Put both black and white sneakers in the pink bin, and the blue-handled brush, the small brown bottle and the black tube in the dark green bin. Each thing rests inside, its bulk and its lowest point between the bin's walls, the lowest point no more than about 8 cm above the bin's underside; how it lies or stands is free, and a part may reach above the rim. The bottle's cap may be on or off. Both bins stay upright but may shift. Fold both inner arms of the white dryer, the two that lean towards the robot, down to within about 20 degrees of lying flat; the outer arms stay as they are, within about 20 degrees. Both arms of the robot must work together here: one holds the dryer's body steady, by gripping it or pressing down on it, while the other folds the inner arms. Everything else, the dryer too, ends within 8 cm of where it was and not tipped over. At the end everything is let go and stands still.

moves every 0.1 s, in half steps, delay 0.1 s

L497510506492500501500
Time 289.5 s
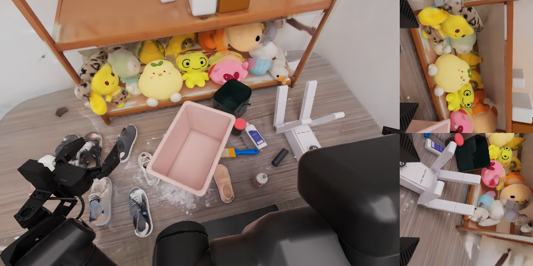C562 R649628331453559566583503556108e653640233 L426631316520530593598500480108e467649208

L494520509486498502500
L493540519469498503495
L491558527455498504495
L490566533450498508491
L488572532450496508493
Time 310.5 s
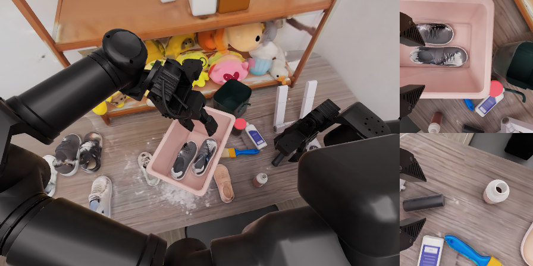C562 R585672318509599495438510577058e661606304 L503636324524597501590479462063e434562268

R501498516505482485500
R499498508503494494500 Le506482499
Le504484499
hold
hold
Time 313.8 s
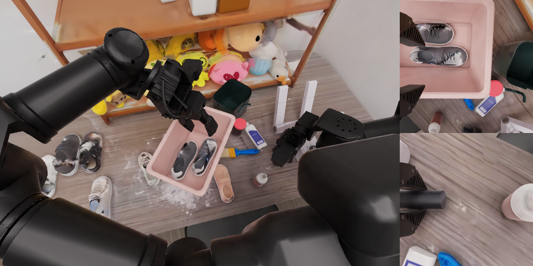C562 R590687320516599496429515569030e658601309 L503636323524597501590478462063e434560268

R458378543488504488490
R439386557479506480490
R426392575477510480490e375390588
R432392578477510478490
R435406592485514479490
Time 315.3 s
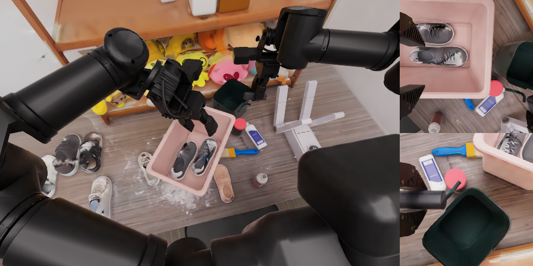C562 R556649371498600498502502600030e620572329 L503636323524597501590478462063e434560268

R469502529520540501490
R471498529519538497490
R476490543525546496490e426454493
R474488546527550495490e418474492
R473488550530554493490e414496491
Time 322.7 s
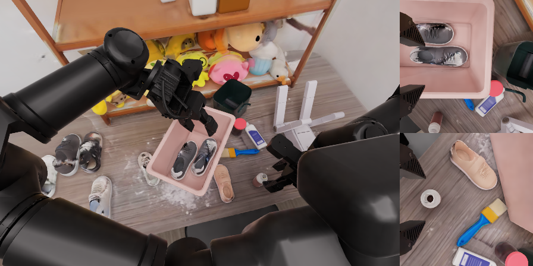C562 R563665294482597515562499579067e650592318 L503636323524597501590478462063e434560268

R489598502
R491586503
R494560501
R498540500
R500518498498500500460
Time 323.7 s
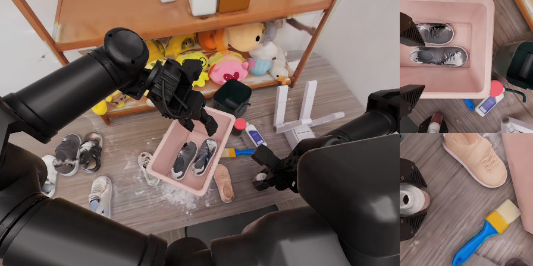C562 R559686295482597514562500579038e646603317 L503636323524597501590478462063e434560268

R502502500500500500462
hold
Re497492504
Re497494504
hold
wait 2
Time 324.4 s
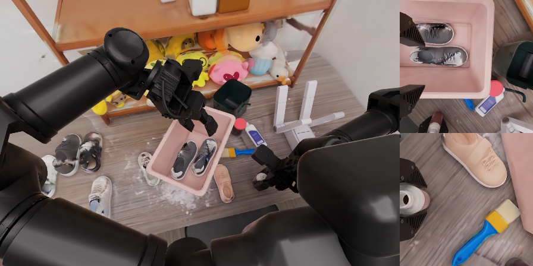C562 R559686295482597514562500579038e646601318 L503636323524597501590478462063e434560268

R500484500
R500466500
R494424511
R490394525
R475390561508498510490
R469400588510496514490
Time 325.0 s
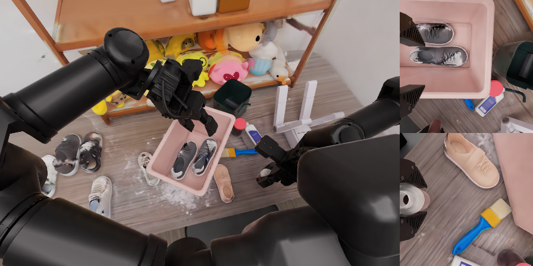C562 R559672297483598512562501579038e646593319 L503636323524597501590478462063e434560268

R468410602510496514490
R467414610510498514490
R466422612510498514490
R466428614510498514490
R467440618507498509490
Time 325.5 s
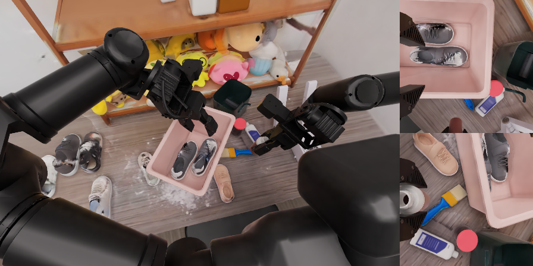C562 R552652321472594516558503582038e649580319 L503636323524597501590478462063e434560268

R467450622505500505490e464488518
R466462624e451498526
R463474619
R465480622
R467482622
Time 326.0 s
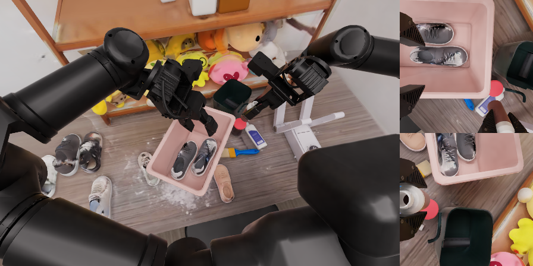C562 R545644351469593518557503582038e639576324 L503636323524597501590478462063e434560268

R467488620499502496490
R466494616497502491490
R469498596496504487490
R475502577493506483490
R479502549494504487490
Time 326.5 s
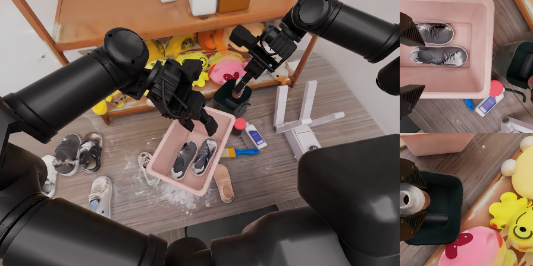C562 R539645379477596515558501581038e616572329 L503636323524597501590478462063e434560268

R484498532497504491490
R493496517
R495494507e490482496
R496492501e504486499
R498492502
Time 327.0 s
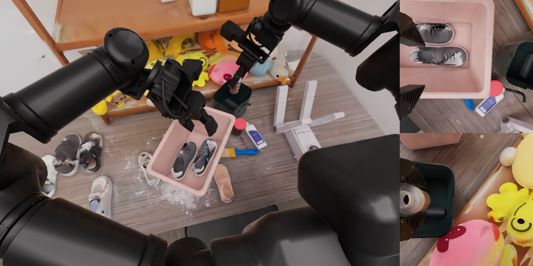C562 R537646384483598513560500580038e601568328 L503636323524597501590478462063e434560268

R496494499
R494494499
R496496499
hold
hold
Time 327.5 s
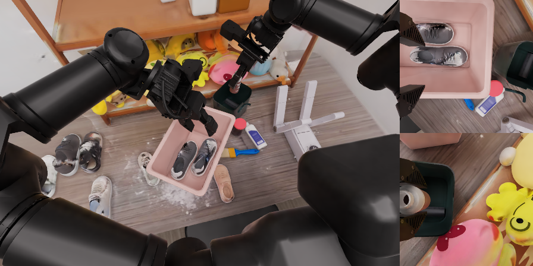C562 R537645384483598514560499580038e601568328 L503636323524597501590478462063e434560268

hold
hold
R498520502
R493542503
R493588505
R489620506
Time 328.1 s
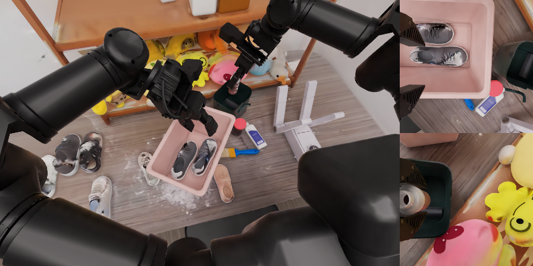C562 R535650386482597514560499580038e600571328 L503636323524597501590478462063e434560268

R489632502
R491626503
R493604503
R498586502
R497558504
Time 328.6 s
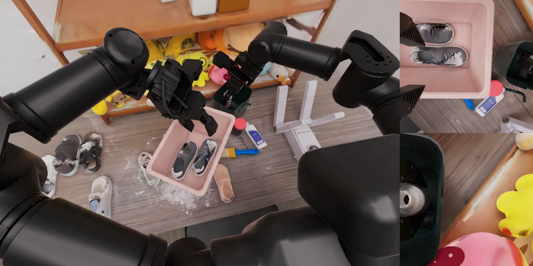C562 R532677387482597514560499580038e595584328 L503636323524597501590478462063e434560268

R500540502
R502520502500500500514e498518498
R504510501500500500508e504512499
R501504496500500500506
R501502496
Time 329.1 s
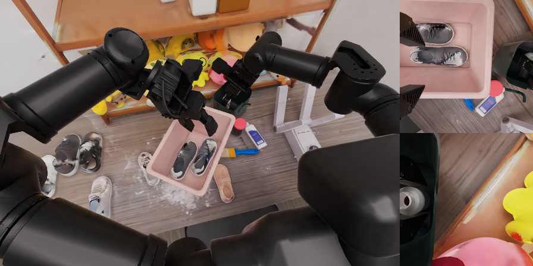C562 R532684388482597514559499580045e593589327 L503636323524597501590478462063e434560268

hold
hold
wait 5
R502484498 L514500502504510499500
R503466496 L528502505511518496500
R505422497 L562504503522540490494
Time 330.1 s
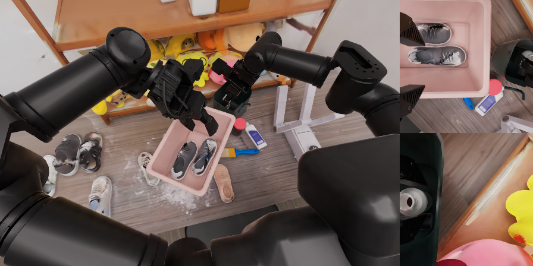C562 R533683387483598514559499580045e594587327 L505636324524597503588479458063e435562269

R507390495 L585506502529556485494
R515374495 L600508499532564481490
R524374490502500502500 L602510497534564481493
R554392479503504507510 L609516490536562482489
R576408473505506509510 L618520488540560482492
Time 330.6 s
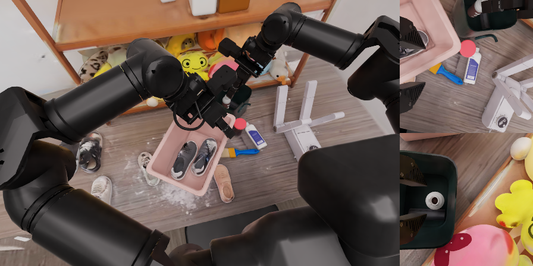C562 R538657383483598514560499580046e605577329 L526638327541590514554489417052e436573275

R598436462501510506518 L623532481541558485487
R601446459499512506513 L626538477541556485491
R609470458494522501518 L625546471539554484487
R617486459490534496512 L620552466539554484491e531580530
R619504456489536496517 L618554464539554486487e539584531
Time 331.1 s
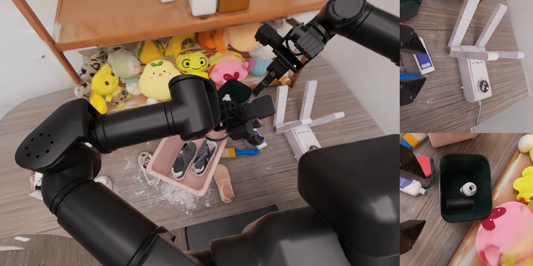C562 R562644373481597514571504570068e636574325 L557645326562575524507525403036e440586282

R621508456489536496512 L622552462537552486491
R618514453487536494517 L620550466532542491487
R616518453485536491512 L615552471529532495491
R611526454486536489517 L618546474527520499487e593552549
R609528456488536488512 L616546473522510504491e606554545
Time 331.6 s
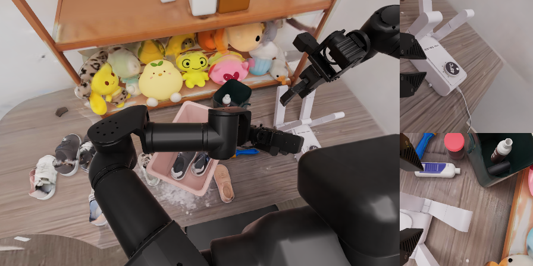C562 R592647361490599507590506542090e658573313 L588656320576562521476556421019e456601293

R590526461490530488513 L617538469522508504490
R573524468492524490508 L614534473524508502494
R546516480493516495507 L595534476518506503495
R529510487496510497500 L576530481513506504500e584534504
R511504496 L550520492512502502494e553532497
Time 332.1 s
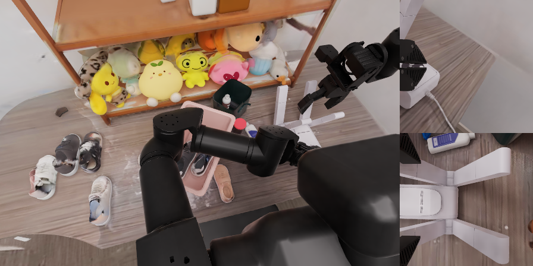C562 R611652353499600500598501522106e668576304 L616664313576559527469570436005e482610302

R504502499 L530516491504500501500
L513510496
L504504501
L500504502
L498502502
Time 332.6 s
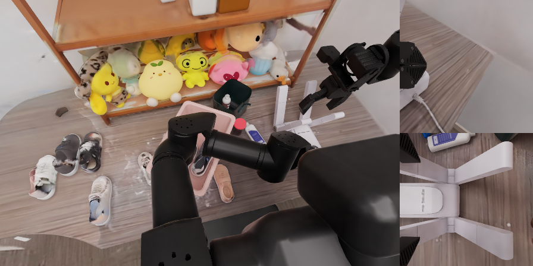C562 R612653353499600500598501520107e669576303 L622666312576558528468572438000e490614301

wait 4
R501508492 L508518501
R502516486 L516536501
R502512488 L514544498
R501506494 L510540500
L504532501e503536482
L502526498e499538480
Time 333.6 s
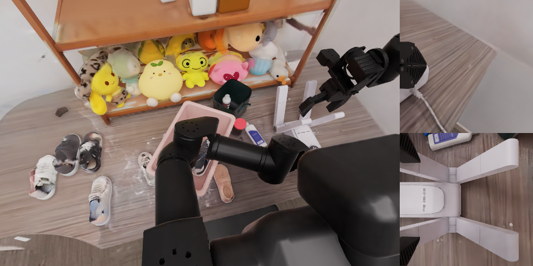C562 R612654352500600500598500520107e670576302 L624674313576558529468572439000e492617300

L501516496
Re498490502 L496512497
Re498490502 L494512499
L494512499
L494512497
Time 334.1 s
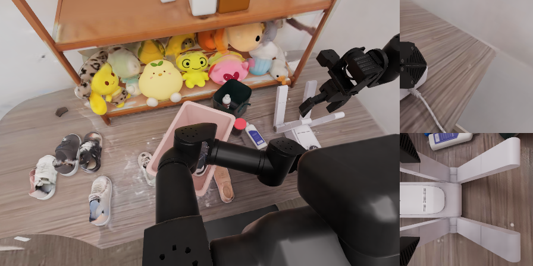C562 R612655351499600500598501520107e670576302 L625675313577557529469573439000e492621298

L494512497
L494512499
L494512499
L494512499
L494512497
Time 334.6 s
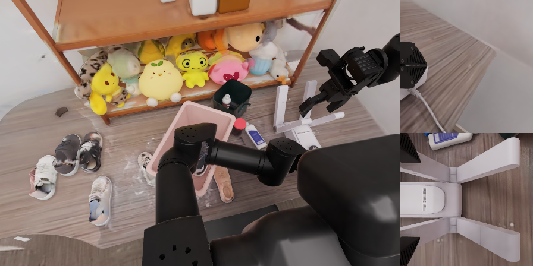C562 R612655351500600500598500520107e670576301 L625675313577557529469573439000e492621298

L494512499
L494512499
L494512497
R503510484 L494510497
R507518471 L494508499
R510534451 L494508499
R512544441 L496508499
R513552435 L496508499e498518489
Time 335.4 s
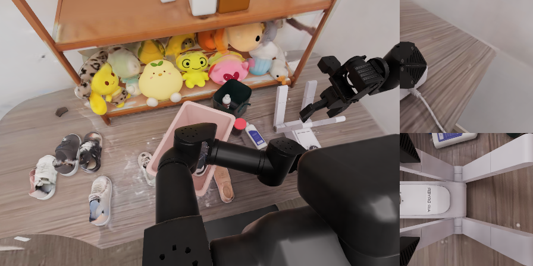C562 R613659346500600501598500520107e673577297 L625675313577557529469573439000e492621298

R513556439 L494508499e498522487
R512562445 L496508497
R511566449 L496508497
R509570457 L496508499
R509572461 L496508499
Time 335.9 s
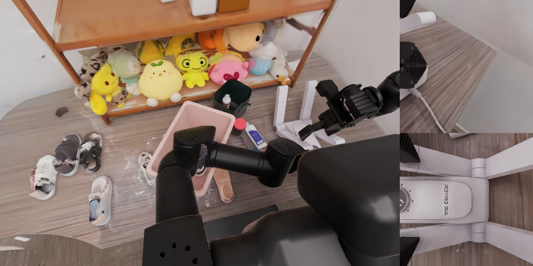C562 R616673334499600502598500520107e678582290 L625675313577557529469573439000e492623296

R507572469 L496508499e498518489
R506572477 L496508499e498520487
R505554485 L496508497
R506536489 L496508499
R503518494 L496508499
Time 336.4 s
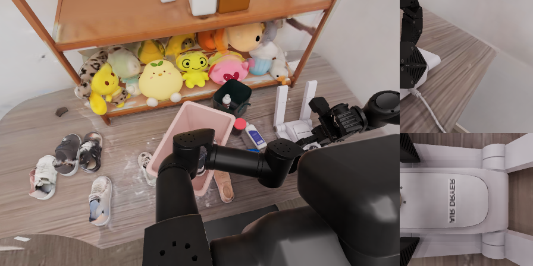C562 R616688329499600501598501521108e677585290 L625675313577557529469573439000e491625295

R503508496 L496508499
R503504496 L496508499
R505502497 L496508499
R502502498 L496508499
R502502498 L496508499
L496508499
L496508499
L496508499
L496508499
L496508499
L496508499
L496508499
L487492492
L480474484
R500482500 L453442478500500500514
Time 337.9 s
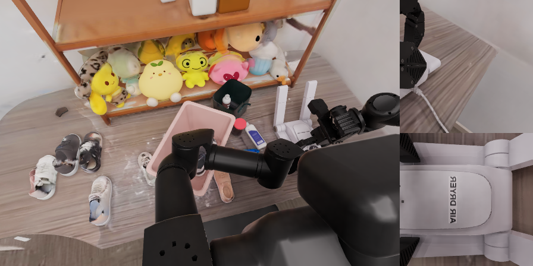C562 R617690329499600500598500520108e677585291 L623675311576559529468572438000e489625295

R500464500 L433412474503500496506
R487430506502494500500 L411408476505500497507e409482488
R477404506502488500500 L400416479e396482478
R450422508507460507495 L394424482503500496508
R430452506510432510495 L393426486503502494507
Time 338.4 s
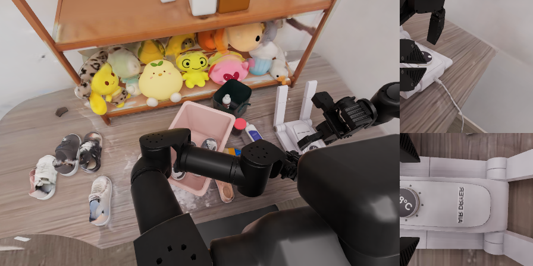C562 R614677327500600499596501528107e677583290 L601660305575560529467571437007e469620291

R419468500510422510491 L391432487503502496510
R413472499510422510493 L386436490505500497507
R404478502510430510489e450502566 L384440492505500497511
R394480504509436508492e439510571 L381450496505500497508
R380490504508444510488 L380456502505500497511e397446354
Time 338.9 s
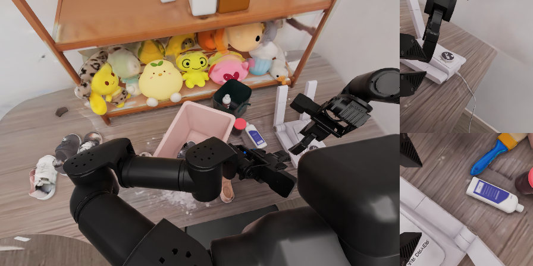C562 R594670327490599503559503580096e668580304 L570647301576559528468571437021e439608272

R373496506510450510491 L378462501504500499507e419442344
R371500506508452510488 L376466503504498501510
R371500506508450510491 L373468506504498501507
R376502503507454507488 L373470508506498501510
R377506497505458505491 L373472508506498501507
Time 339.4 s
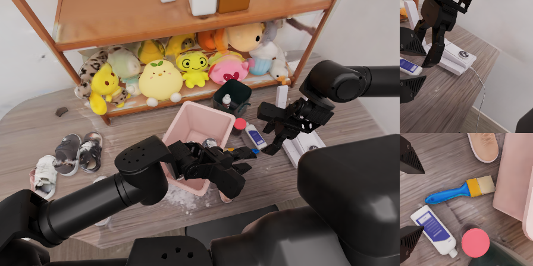C562 R563670329481598504518500598080e647582320 L539639300576558527468571437034e422592236

R398510492502470502490 L391476506504500501508
R417512490498480500494 L409480509504500503506
R444508492498486500495 L440486506504500503505
R465506494498492500500 L461492505
R484502497 L484496501
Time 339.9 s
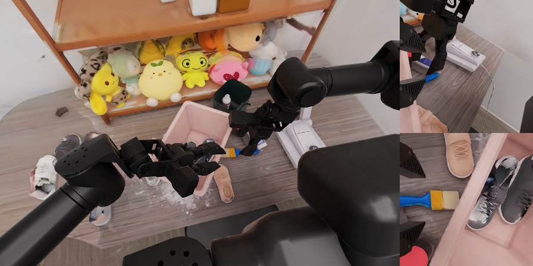C562 R542672327479598500497500600069e628584328 L517634300576558528469572437044e422583218

R494500501 L493498503e500488500
L500496500e500490502
hold
hold
hold
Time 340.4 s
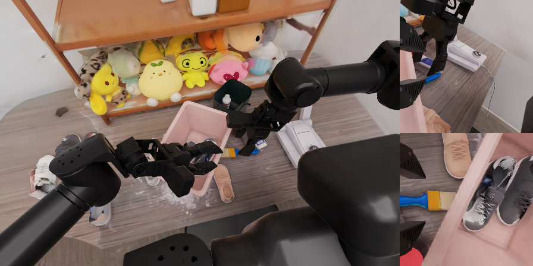C562 R541673327479598499497500600068e626585328 L515634300576558529469572438044e422581217

hold
hold
hold
hold
R496514501
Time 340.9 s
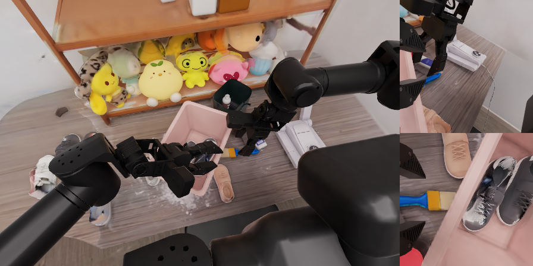C562 R541673327479598499496500600068e626585328 L516634300576558529468572438044e422581217

R492528501
R488560498
R486582498498502500500
R489582492
R490572490
